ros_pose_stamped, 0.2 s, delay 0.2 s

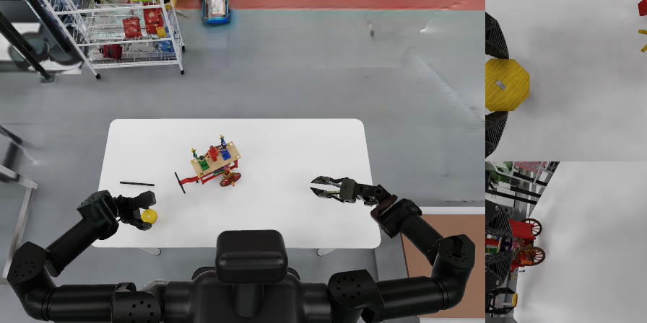R 412 -253 152, 29 82 -49, -96 25 -15, 17. L 307 402 38, 7 -23 -97, -95 -31 1, 61. Camera 29 1 1346, 37 1 -93, 1 -100 -1
right_pose: {position: {x: 0.4117, y: -0.2535, z: 0.1518}, orientation: {x: -0.557, y: 0.661, z: 0.252, w: 0.435}}
right_gripper: {position: 0.0172}
left_pose: {position: {x: 0.3071, y: 0.4017, z: 0.0375}, orientation: {x: 0.802, y: -0.584, z: 0.097, w: 0.075}}
left_gripper: {position: 0.0614}

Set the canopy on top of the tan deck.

right_pose: {position: {x: 0.4118, y: -0.2535, z: 0.1519}, orientation: {x: -0.557, y: 0.661, z: 0.252, w: 0.435}}
left_pose: {position: {x: 0.3392, y: 0.3616, z: 0.1195}, orientation: {x: 0.850, y: -0.511, z: 0.108, w: 0.068}}
left_gripper: {position: 0.0201}
